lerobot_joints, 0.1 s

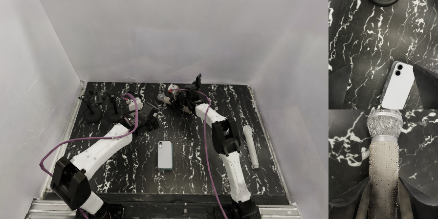R joints 19 148 118 -5 -28 -32, 601 -27 32, 51 68 -52, 85 -48 21, 39. L joints -36 92 79 -47 -28 -52, 343 126 175, 64 11 -76, 35 -92 16, 90. Camera -82 36 943, 57 -1 -82, 1 -100 2
{"right_j1.pos": 19.1, "right_j2.pos": 148.3, "right_j3.pos": 118.2, "right_j4.pos": -5.2, "right_j5.pos": -28.4, "right_j6.pos": -32.4, "right_grip.pos": 43, "left_j1.pos": -35.5, "left_j2.pos": 91.9, "left_j3.pos": 79.2, "left_j4.pos": -47.0, "left_j5.pos": -27.8, "left_j6.pos": -51.8, "left_grip.pos": 99}

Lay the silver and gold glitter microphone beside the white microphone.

{"right_j1.pos": 17.3, "right_j2.pos": 133.7, "right_j3.pos": 102.7, "right_j4.pos": -2.3, "right_j5.pos": -25.9, "right_j6.pos": -29.9, "right_grip.pos": 0, "left_j1.pos": -35.5, "left_j2.pos": 91.9, "left_j3.pos": 79.1, "left_j4.pos": -47.0, "left_j5.pos": -27.8, "left_j6.pos": -51.8, "left_grip.pos": 100}
